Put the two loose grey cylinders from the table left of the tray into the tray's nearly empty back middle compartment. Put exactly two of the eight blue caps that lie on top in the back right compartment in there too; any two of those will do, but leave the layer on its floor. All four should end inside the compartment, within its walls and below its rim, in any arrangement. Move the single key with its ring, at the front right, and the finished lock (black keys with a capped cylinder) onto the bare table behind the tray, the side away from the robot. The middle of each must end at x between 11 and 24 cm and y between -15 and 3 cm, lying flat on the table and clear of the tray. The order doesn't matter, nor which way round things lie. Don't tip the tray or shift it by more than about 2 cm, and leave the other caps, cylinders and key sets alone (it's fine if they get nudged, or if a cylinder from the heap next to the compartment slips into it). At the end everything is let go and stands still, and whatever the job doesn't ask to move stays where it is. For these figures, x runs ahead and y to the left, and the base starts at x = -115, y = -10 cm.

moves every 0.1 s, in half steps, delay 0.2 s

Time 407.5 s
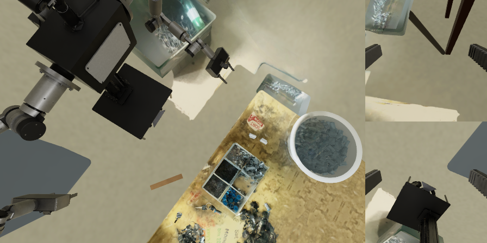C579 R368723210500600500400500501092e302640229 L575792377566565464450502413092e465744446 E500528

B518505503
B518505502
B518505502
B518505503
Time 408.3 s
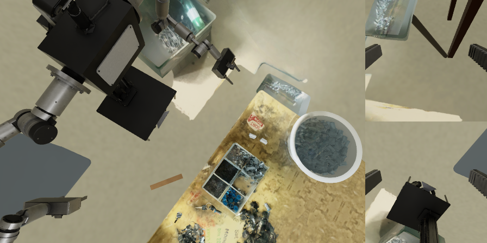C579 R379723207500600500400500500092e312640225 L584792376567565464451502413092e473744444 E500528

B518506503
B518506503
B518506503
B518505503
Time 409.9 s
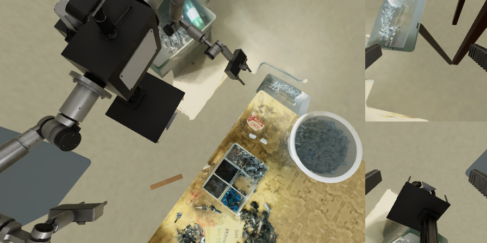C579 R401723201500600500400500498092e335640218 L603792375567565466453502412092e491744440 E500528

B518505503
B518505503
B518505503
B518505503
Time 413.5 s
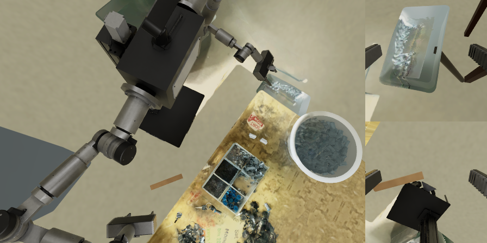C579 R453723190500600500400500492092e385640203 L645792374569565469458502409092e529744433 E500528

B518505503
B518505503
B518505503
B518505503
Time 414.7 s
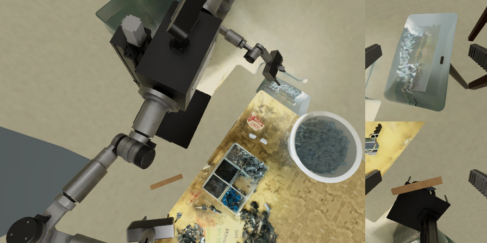C579 R470723187500600500400500491092e402640199 L659792374570565471459502409092e542744431 E500528

B518505503
B518505503
B518505503
B518505503
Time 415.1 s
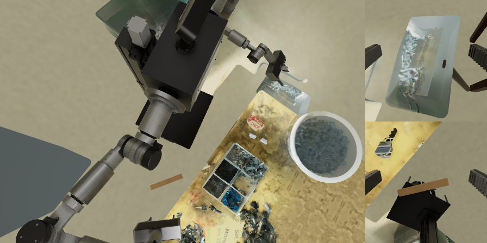C579 R476723186500600500400500490092e408640198 L664792374570565471460502409092e547744431 E500528

B518505503
B518505503
B518505503
B518505503
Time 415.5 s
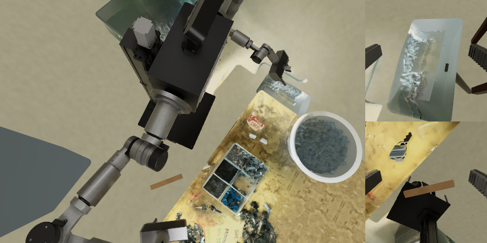C579 R481723185500600500401500490092e413640196 L668792375570565471460502408092e551744430 E500528

B518505503
B518505503
B518505503
B518505503
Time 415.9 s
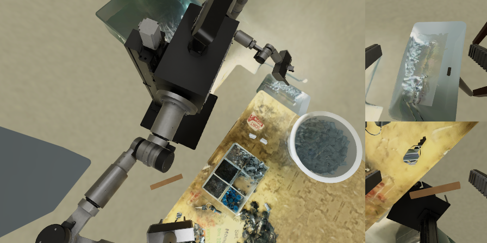C579 R487723184500600500401500489092e419640195 L673792375570565472461502408092e555744430 E500528

B513504502
B508503501
hold
hold
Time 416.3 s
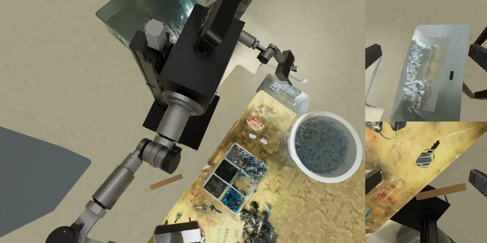C579 R492723183500600500401500489092e424640194 L677792375570565472461502408092e559744429 E500528

hold
hold
E299617
E299617
E342574
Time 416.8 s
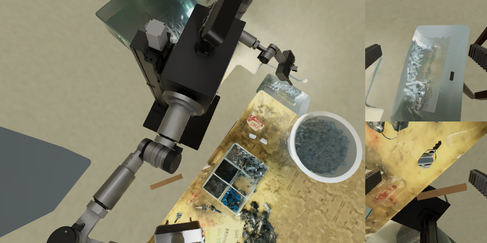C579 R493723183500600500401500489092e425640194 L678792375570565472461502408092e560744429 E495531

E413520
E476502
hold
hold
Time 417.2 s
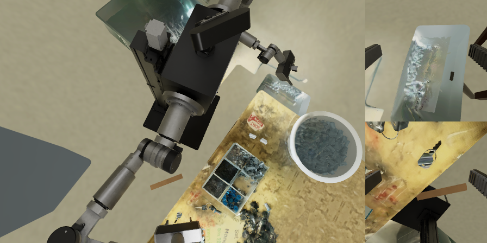C579 R493723183500600500401500489092e425640194 L678792375570565472461502408092e560744429 E460551

R502512501500528500460
R502524501500554500460
R500530500500558500460
R500530500500558500472
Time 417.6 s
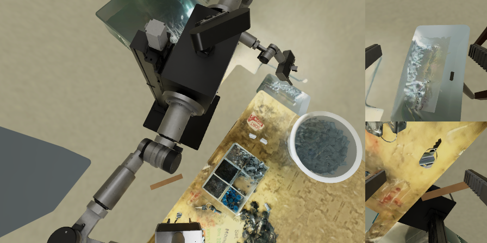C579 R493725184500600500400500503076e425640194 L678792375570565472461502408092e560744429 E460552

R500528500500560500485
R502528501500560500495
R502538501500534500500
R500550500502510501500
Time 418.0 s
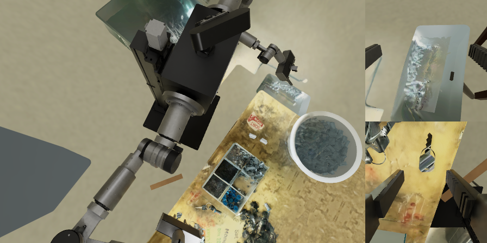C579 R493731183500600500412500548044e426639193 L678792375570565472461502408092e560744429 E460552

R500542500
R499532502
R499516502
R500504500
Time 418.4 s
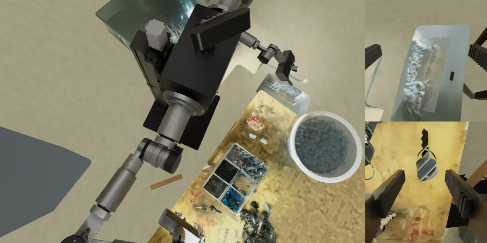C579 R493739183500600501417499556043e427642191 L678792375570565472461502408092e560744429 E460552

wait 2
R500502500
R500504500
R500506500
R500506500
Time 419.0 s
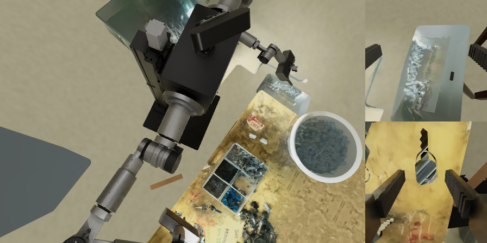C579 R493741183500600501417499556042e427643191 L678792375570565472461502408092e560744429 E460552

R500506500
R500504500
R500504500
R500506500
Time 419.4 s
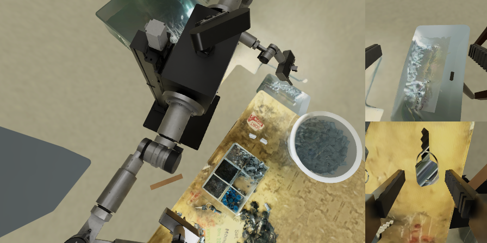C579 R493742183500600501417499556042e427644190 L678792375570565472461502408092e560744429 E460552

R501506503
R502506501
R500506500
R500506500
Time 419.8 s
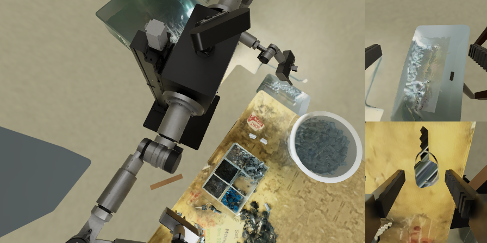C579 R493743184500600501417499556042e427645190 L678792375570565472461502408092e560744429 E460552

R500500500
R500500500
R500500500
R500498500
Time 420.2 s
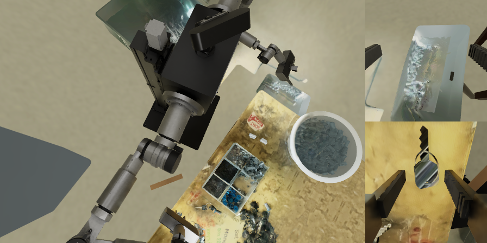C579 R493743184500600501417499556041e427645190 L678792375570565472461502408092e560744429 E460552

R499496502
hold
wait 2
R500500500500500500460
R500500500500500500460
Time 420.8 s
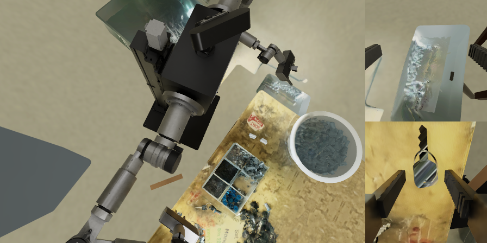C579 R493743184500600501417499556041e427645190 L678792375570565472461502408092e560744429 E460552

R501500498500500500469
R500500500500500500477
R500500500500500500477
R501500498500500500477
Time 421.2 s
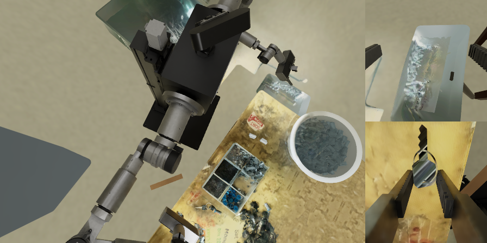C579 R493743184500600501417499556023e427644190 L678792375570565472461502408092e560744429 E460552

R510474503500490500490
R522446504500478500490
R540420508500466500490
R554404513500458500490
R580424519500454500490
R600450522499450502490
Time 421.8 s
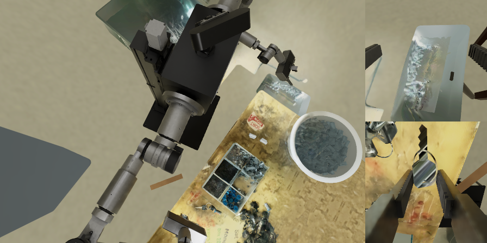C579 R500730185500600500408500539023e433641188 L678792375570565472461502408092e560744429 E460552

R611480527501452503490
R616498527501456503490
R616506527501456503490
R619504529500454500490
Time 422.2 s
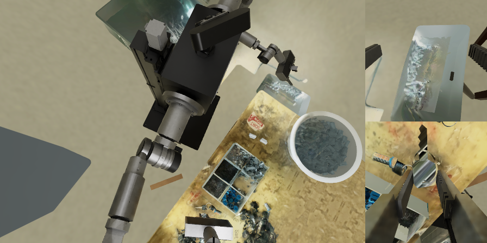C579 R522721189500600500400500504023e455626185 L678792375570565472461502408092e560744429 E460552

R619502529500456500490
R620502527499456502490
R620504527499456502490
R621504530500456500490
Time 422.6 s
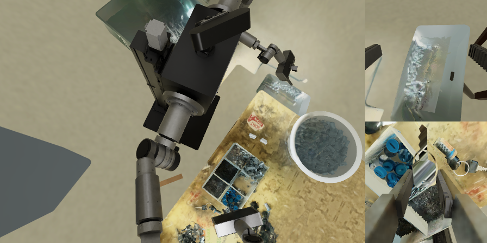C579 R548721195500600500404500471023e483619185 L678792375570565472461502408092e560744429 E460552

R619504529500456500490
R619502529500456500490
R618512528502454501490
R613522528501452503490
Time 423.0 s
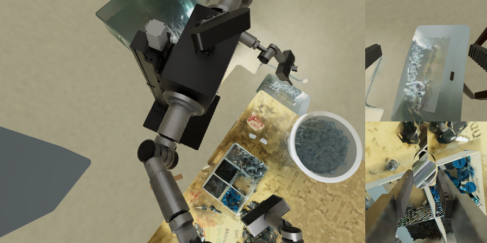C579 R574721200500600499419500441023e508621191 L678792375570565472461502408092e560744429 E460552

R579552520499470502490
R548578516500488500490
R520578505
R504568500
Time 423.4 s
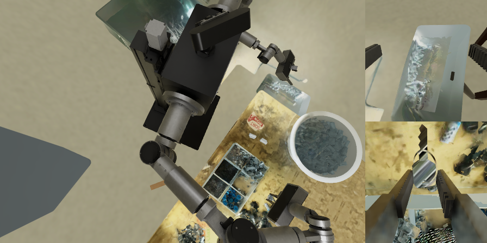C579 R594728206500600500439500421023e528630198 L678792376570566472462502408092e560744430 E460552

R498550499
R498538499
R500520500
R500506500
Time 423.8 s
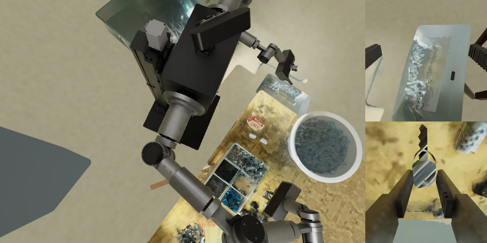C579 R596741206500600500440500420023e532637198 L678792376570566473462502408092e559744430 E460552

hold
hold
R500500500500500500521
R500500500500500500521
R500500500500500500516
